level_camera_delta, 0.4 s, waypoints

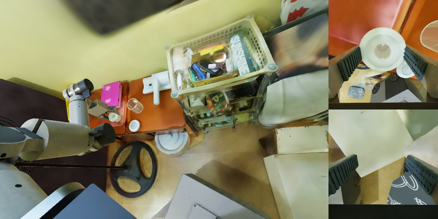R 423 824 -223, 13 98 18, 89 -3 -46, 76. L -612 751 316, 0 100 0, 93 0 38, 62. Base. Head 34 74. Camera 636, -32 87 37, 94 35 0

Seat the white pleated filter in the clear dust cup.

R500500500 L580446531500500500487 B500500500
